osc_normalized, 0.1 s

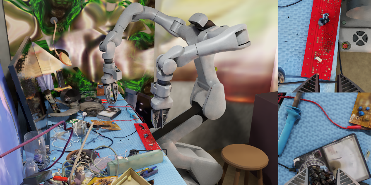R 502 -144 102, -3 6 -100, 92 38 -1, 40. L 395 339 131, 1 -17 -98, -100 -4 0, 27. Camera 965 1626 817, -32 -88 -34, -94 34 0

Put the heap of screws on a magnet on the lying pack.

[-0.028, -0.082, 0.001, -0.011, 0.023, 0.108, 1.00, 0.000, 0.000, 0.000, 0.000, 0.000, 0.000, 0.54]
